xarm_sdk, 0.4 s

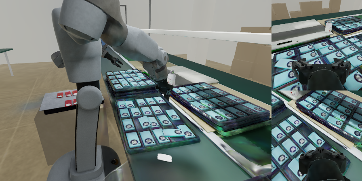R 412 -270 157, 45 28 -85, 63 -78 8, 0. L 308 470 181, 76 -30 -57, -38 -93 -2, 102. Camera 32 -954 523, 25 89 -38, 96 -28 0
right.set_servo_cartesian([412.4, -270.2, 157.2, 174.9, -31.6, 41.5])
right.set_gripper_position(0)
left.set_servo_cartesian([308.4, 469.6, 180.6, -177.9, -55.1, -23.8])
left.set_gripper_position(850)

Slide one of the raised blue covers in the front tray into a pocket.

right.set_servo_cartesian([436.9, -227.2, 141.1, 174.4, -24.0, 47.5])
